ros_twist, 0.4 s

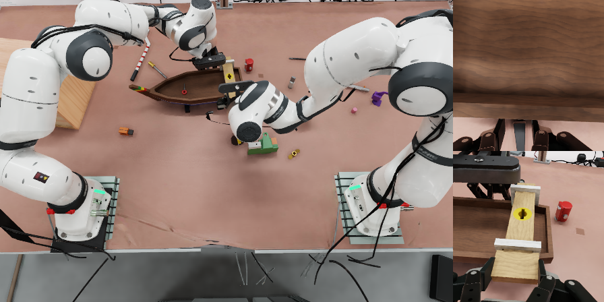R 369 -28 113, 76 9 -64, 13 -99 2, 57. L 572 72 15, -1 -1 -100, -21 98 -1, 37. Camera -225 8 1027, 37 -1 -93, -2 -100 0

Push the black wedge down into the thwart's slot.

right_twist: {linear: {x: 0.000, y: 0.000, z: 0.000}, angular: {x: 0.00, y: 0.00, z: 0.00}}
right_gripper: {position: 0.017}
left_twist: {linear: {x: 0.001, y: 0.001, z: 0.001}, angular: {x: 0.00, y: 0.01, z: 0.00}}
left_gripper: {position: 0.037}
